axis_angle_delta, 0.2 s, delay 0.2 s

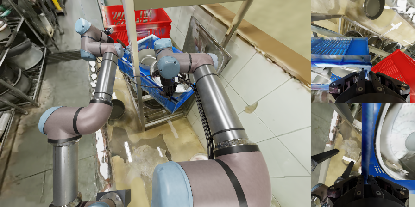R 518 -155 860, -26 -22 -94, 66 -75 -1, 10. L 948 149 884, 44 -49 -75, 75 66 1, 10. Camera 133 -8 1432, 53 -8 -85, -8 -100 4

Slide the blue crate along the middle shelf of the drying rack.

right position: -0.2 0.1 0.2; rotation: -0.75 0.66 0.00 0.4; gripper: 3.7
left position: 0.0 0.2 -0.2; rotation: 0.42 0.60 0.68 0.6; gripper: 3.7
